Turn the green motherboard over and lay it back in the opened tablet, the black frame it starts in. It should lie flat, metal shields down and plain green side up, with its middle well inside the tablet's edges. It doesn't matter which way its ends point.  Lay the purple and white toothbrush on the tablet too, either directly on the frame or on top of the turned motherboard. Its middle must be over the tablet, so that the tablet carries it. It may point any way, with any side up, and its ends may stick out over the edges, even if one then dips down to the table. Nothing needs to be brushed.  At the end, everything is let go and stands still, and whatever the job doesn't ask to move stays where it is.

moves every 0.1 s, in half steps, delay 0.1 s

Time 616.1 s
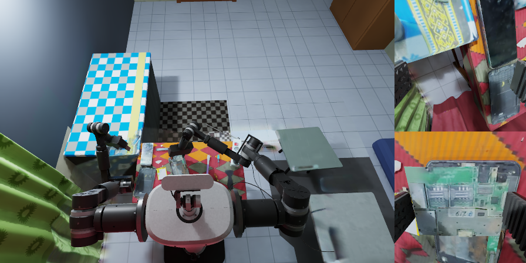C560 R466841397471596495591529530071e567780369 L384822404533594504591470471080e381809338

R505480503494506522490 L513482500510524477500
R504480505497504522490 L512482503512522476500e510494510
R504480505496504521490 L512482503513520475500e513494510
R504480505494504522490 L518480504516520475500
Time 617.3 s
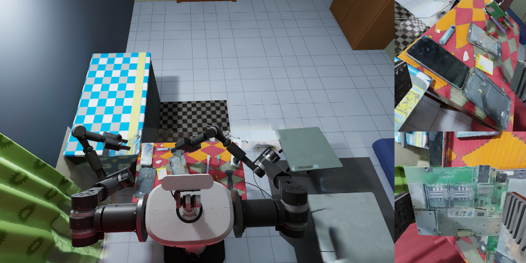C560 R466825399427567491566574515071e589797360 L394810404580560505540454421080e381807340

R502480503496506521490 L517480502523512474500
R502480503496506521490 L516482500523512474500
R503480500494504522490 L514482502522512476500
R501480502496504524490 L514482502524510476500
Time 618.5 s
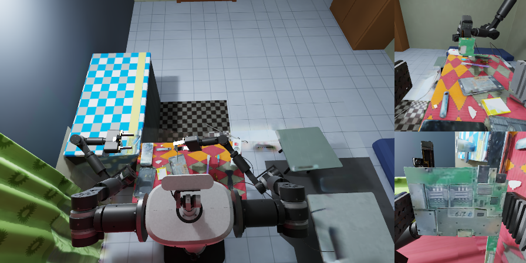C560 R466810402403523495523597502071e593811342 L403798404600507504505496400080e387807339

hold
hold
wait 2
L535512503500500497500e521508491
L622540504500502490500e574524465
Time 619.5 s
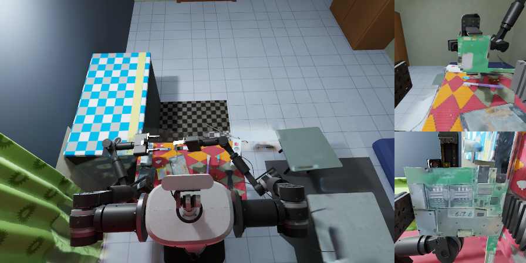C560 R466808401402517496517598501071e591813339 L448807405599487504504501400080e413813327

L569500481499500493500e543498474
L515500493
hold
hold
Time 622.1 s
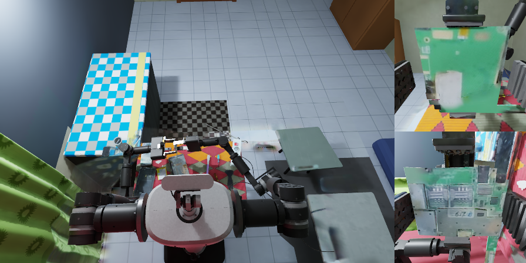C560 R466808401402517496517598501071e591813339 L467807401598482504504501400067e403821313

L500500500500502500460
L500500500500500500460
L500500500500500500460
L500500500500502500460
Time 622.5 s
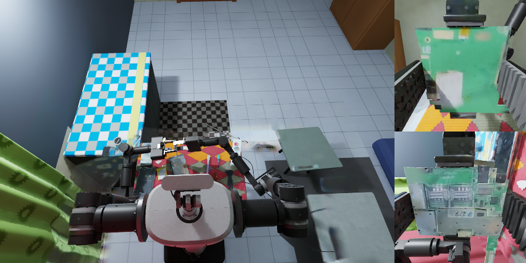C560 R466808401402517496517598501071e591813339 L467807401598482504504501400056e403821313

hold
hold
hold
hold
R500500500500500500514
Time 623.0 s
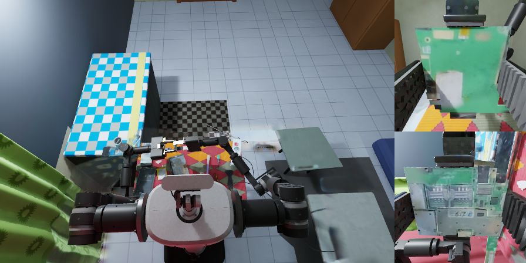C560 R466808401402517496517598501070e591813339 L467807401598482504504501400056e403821313

R500500500500500500511
R500500500500500500507
hold
hold
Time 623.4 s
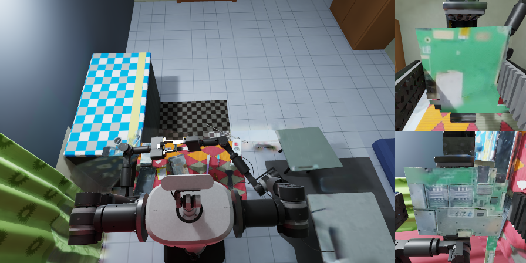C560 R466808401402517496517598501082e592813339 L467807401598482504504501400056e402821313

hold
R508498501
R518498501
R524498502500500497500 L500508497499498506490e465506491
R528498501499500496500 L502514496497498512490e454508490
R528498501501500494500 L501522492497502515490
R528498501501502494500 L501518494498502514490
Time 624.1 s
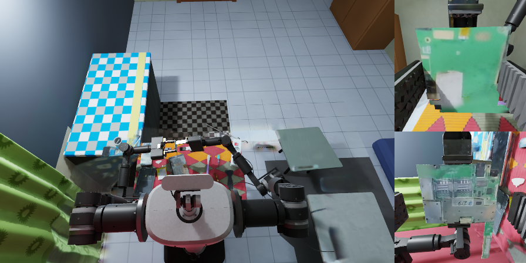C560 R471808401402519496519598500082e595813339 L468809401599488504505500400056e397822312

R528498501499502493500 L502516496498500514490
R518500501 L500510497499500508490e469502496
R516502500500500490500 L502516496497500512490e460502498
R518504496499502483500 L502530493496500524490
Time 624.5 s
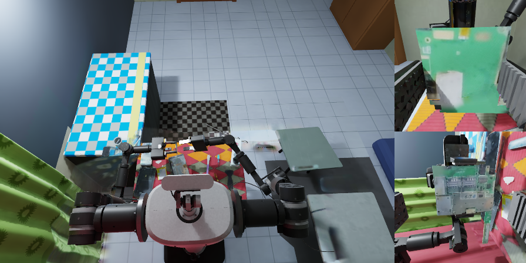C560 R476808402403524497524597499082e600812341 L468812401600497505505499400056e393822312

R518502496501502482500 L502528493496500524490
R515502496501500482500 L502526493496500524490
R515502496502502480500 L504528492497500525490
R513502497501502482500 L504526492497500522490
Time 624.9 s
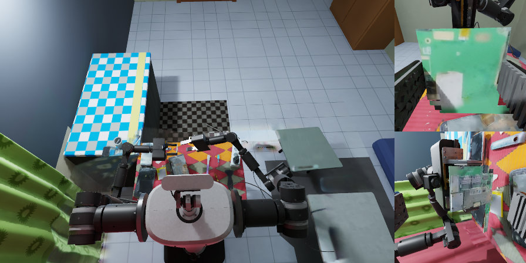C560 R479809401407537498537593498082e605808345 L469818400599516505506496400056e389822312

R515502496500500480500 L505526493496500524490
R515502496500502477500 L505526493495500526490
R512500499501502482500 L503520495499500521490
R513500497502500480500 L503520495497500522490
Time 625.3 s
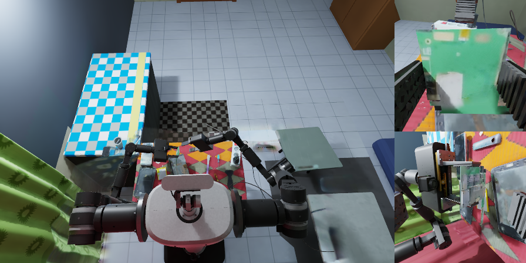C560 R482810400414551499551586496082e608803351 L470825398594534505507493401056e387822313

R515504496500502477500 L504526492495498529490
R509500498500502484500 L503516495498500520490
R510500497501500482500 L503516495499500521490
R518504494500502474500 L503526495496496531490
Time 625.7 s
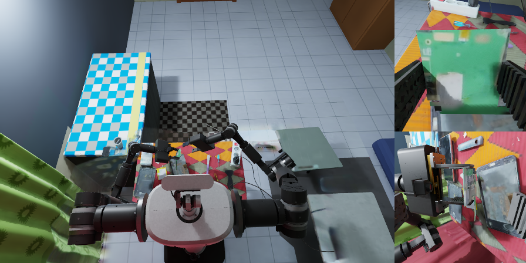C560 R486812399423564500564577495082e608799356 L470830397586551504510492401056e386822316

R509498498502500486500 L505512493498498520490
R508498497500500484500 L505510493498500520490
R516504495499502473500 L503522495496498531490
R516500495501502472500 L506520495496496534490
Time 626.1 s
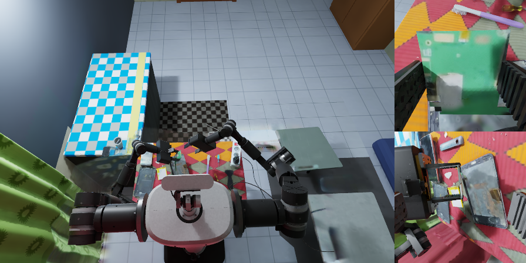C560 R489813398432574500574567494082e607794361 L469834396576565504514491401056e387821319

R516500495502502473500 L507520492496496534490
R516500495501502472500 L506518495499498534490
R516500495499502473500 L506516495499498534490
R513500495499500473500 L506516495496496534490
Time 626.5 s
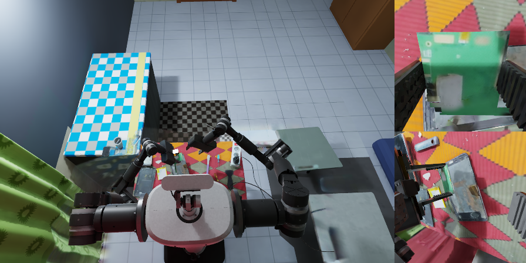C560 R493814396453588501588547492082e601786369 L470840395553585504520492402056e392818326

R513502495501502472500 L508516494496496534490
R505498496500500484500 L508506497499498518490e505484529
R505498496500500487500 L506506498500500516490e501484530
R513504495500502480500 L496514498498498527490
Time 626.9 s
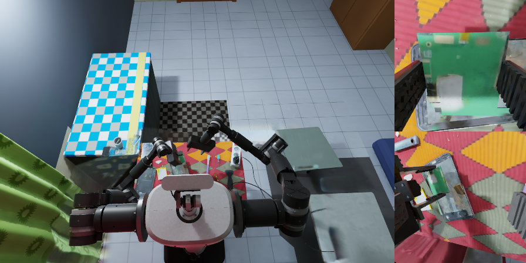C560 R496814395468595500594532491082e595780374 L471843393535594503524494403056e397815333

R509502495499500483500 L502510496499498521490
R508500497500500484500 L506508498498498517490
R508500497500502484500 L503510498498496520490
R506500495499502486500 L505508496499498518490
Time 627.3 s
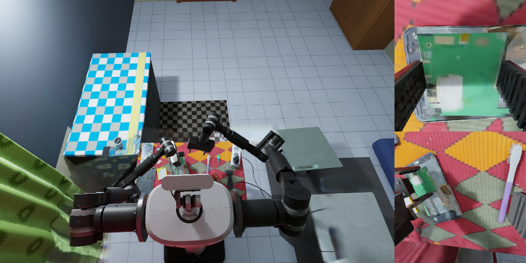C560 R499815394481598500598519490082e590776376 L470846393519598502527496404056e400812338

R505502496500500487500 L505508496498500514490e513486520
R504500499500500490500 L504508499499498511490e508488517
R504500499499502493500 L501506502500498510490
R503500498499502493500 L500506500499500506490
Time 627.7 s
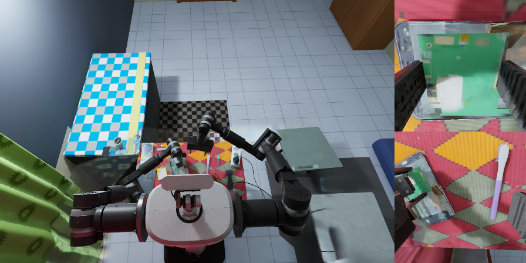C560 R501816393490599500599510489082e587773377 L471848392509600501529498404056e403809341

R503500498499500493500 L502506499499500506490
R503500498501500494500 L502506499499500506490
R503502498501500494500 L502504499501500504490
R502502499501500494500 L500504500499498506490
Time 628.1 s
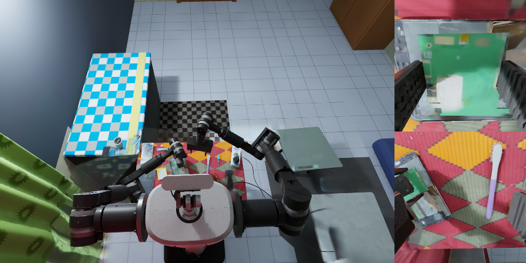C560 R502816393495600500599505488082e584772378 L471849392504600500529499404056e405808342

R502500499 L502504499
R502500499499500496500 L502504499500500503490
hold
L500504500
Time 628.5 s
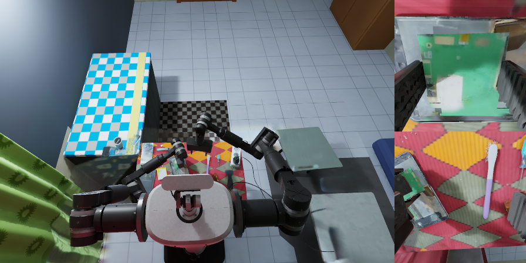C560 R502816393498600499599501488082e583771378 L471850391501600500530500405056e406808342

L500504500
L500504500
L500504500
L500506500
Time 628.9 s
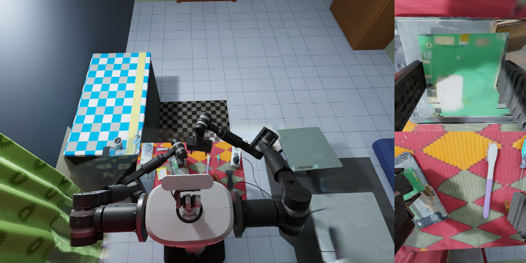C560 R502816393499600499599501488082e583771378 L471850392501600500530500405056e407808342

L500506500
L500504500
hold
hold
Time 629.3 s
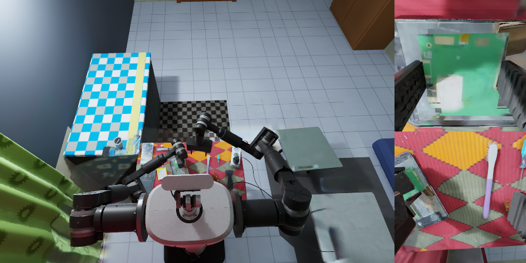C560 R502816393499600499599501488082e583771378 L471851392501600500530500405056e407808342

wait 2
L500500500501500502514
L500500500501500502513
L502500499500500500508
hold
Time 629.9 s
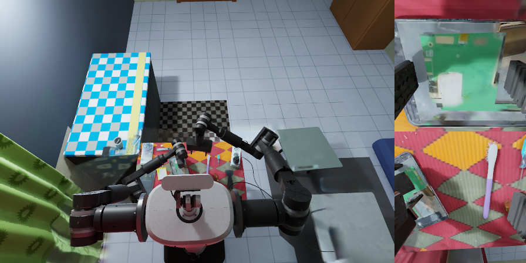C560 R502816393499600499599501488082e583771378 L471851392501600501530501405070e407808342

hold
hold
L500488500
L500476500
L501472502
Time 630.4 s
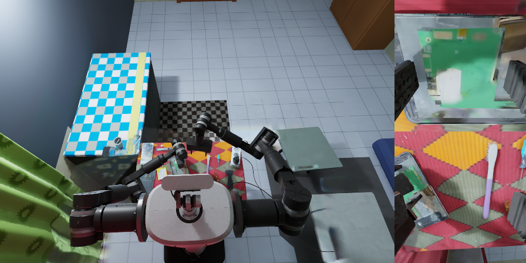C560 R502816393499600499599501488082e583771378 L470850391500600500530500405069e407808342

L501478502
L501490502
hold
hold
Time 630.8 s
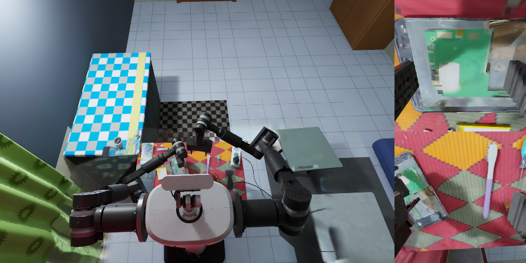C560 R502816393499600499599501488082e583771378 L471847391500600500529500404069e407807343

hold
L476486508e491500502
L416452522497500500500e467502503
L352414535e442502504
L315398533e431502503
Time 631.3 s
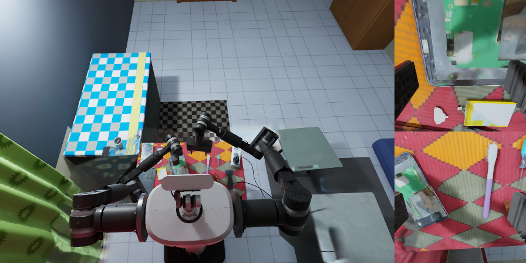C560 R502816393499600499599501488082e583771378 L459839394500600499528499404069e403807344

L324406518e434500500
L381438507504496499500e454500500
L452474504e482500499
L491496502
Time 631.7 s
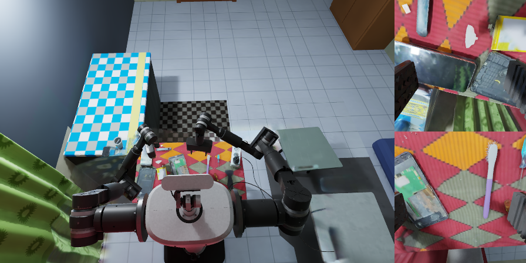C560 R502816393499600499599501488082e583771378 L429823397500600500530500405069e392807344

hold
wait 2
R520542497e523522490
R564634478502502499500e577572462
R601696447e615602436
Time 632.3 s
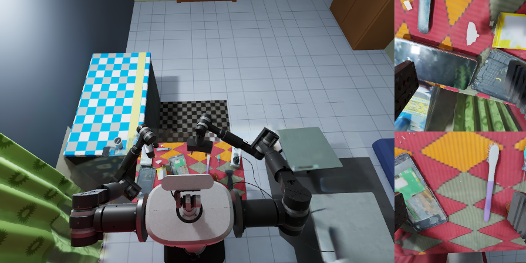C560 R505823393498600501599502488082e586774376 L428823397500600500530500405069e392807344

R590664437496498498500e600582440
R549576462e548538467
R515516490
hold
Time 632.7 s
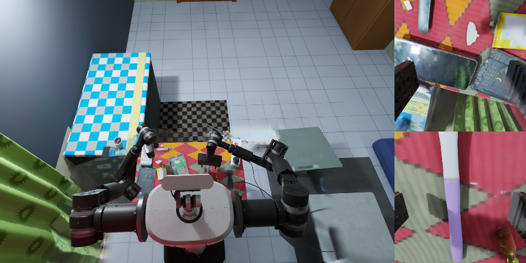C560 R519849384500600500599500488082e602788367 L428823397500600500530500405069e392807344

hold
hold
R498504501500500500460
R497508500500498500460
R499508498500498500472
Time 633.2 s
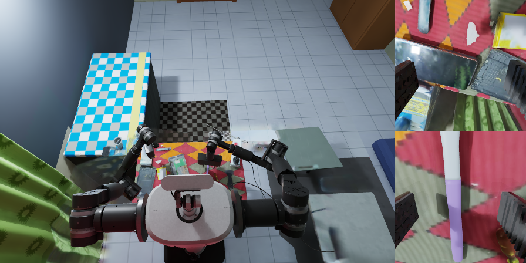C560 R518849384499600500599501489056e602788367 L428823397500600500530500405069e392807344

R500508500500500500489
R499508498500498500494
R499506498
R500504500
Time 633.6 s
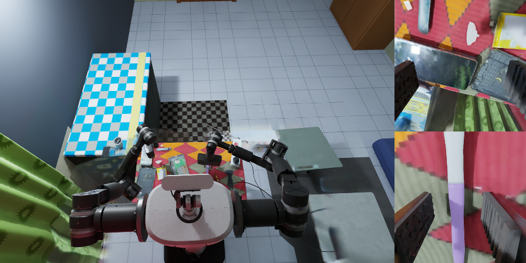C560 R518850384499600500599501490038e602788367 L428823397500600500530500405069e392807344

R500506500
R500506497
R500506497
R500504500
